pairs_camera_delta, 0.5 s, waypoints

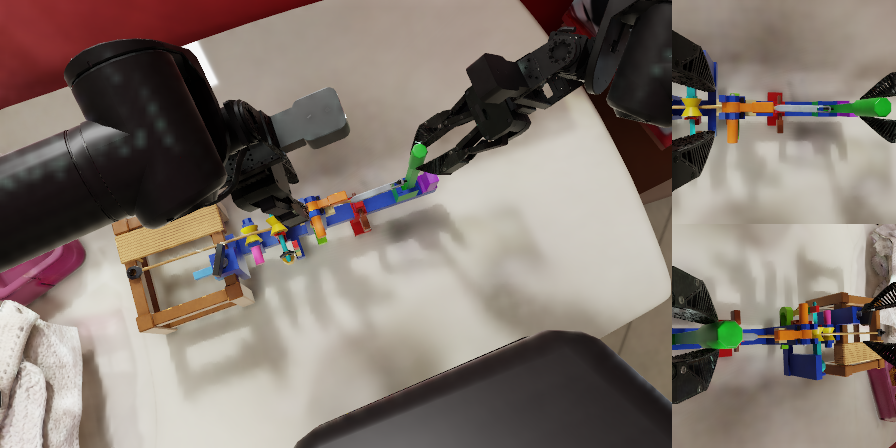R 130 -100 765, -64 39 66, -33 -92 23, 22. L -56 -41 707, 27 15 95, 33 92 -23, 39. Camera 942, 0 -24 -97

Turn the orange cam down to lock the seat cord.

R: position x=-29 y=+11 z=+1 rotation rx=+4.4 ry=+11.5 rz=-3.5 grip=-22 | L: position x=-72 y=+29 z=-22 rotation rx=+1.2 ry=+3.0 rz=-1.0 grip=+1
